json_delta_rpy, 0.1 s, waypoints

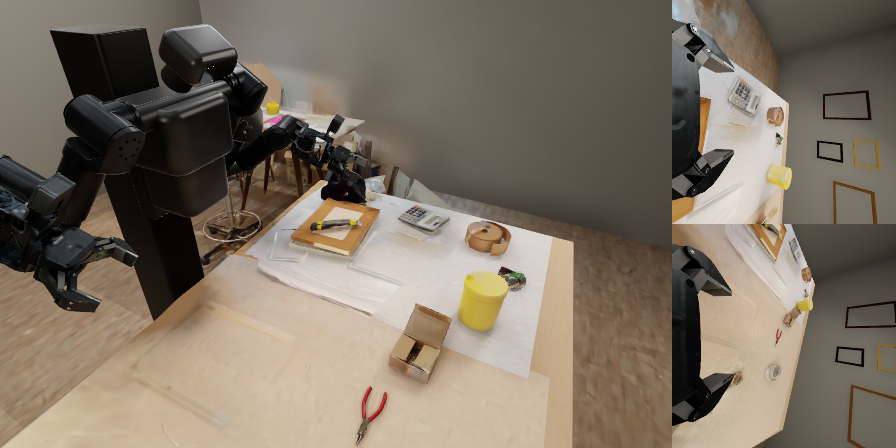R 258 -435 282, 76 31 -57, 39 -92 2, 107. L 370 335 179, 92 16 -35, 17 -99 -2, 107. Camera 780 -718 720, -37 75 -55, 90 44 0

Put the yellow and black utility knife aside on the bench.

{"left": {"position": {"x": -2.3, "y": -56.6, "z": -36.4}, "rotation": {"roll": -1.6, "pitch": 4.5, "yaw": 8.5}}}
